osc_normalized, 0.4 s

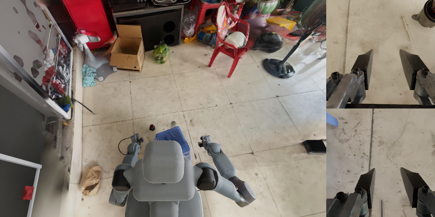R 366 -347 142, 46 14 -88, 23 -97 -3, 36. L 427 228 113, 57 -4 -82, 16 -97 16, 35. Camera -103 -7 1639, 49 0 -87, -1 -100 -1

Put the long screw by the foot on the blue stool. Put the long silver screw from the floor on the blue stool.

[-0.345, -0.027, -0.136, -0.059, 0.183, -0.017, 0.31, 0.248, -0.074, -0.151, -0.017, 0.194, 0.116, 0.31]
